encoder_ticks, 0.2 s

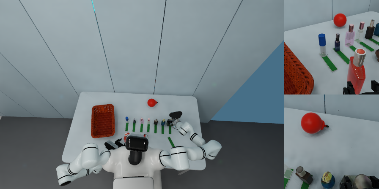R joints 15 74 -127 -103 31 45 40, 389 -292 121, 55 11 -83, 19 -98 0, 45. L joints 22 -91 161 103 84 -28 -100, 202 121 83, 69 -40 -60, -51 -86 0, 45. Camera -183 -34 1470, 52 0 -85, 2 -100 1
2214,2886,603,878,2404,2559,2499,45,2299,1017,3885,3216,2998,1732,906,45

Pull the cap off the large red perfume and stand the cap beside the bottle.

2194,2833,620,760,2418,2626,2525,47,2299,1017,3885,3216,2998,1732,906,46
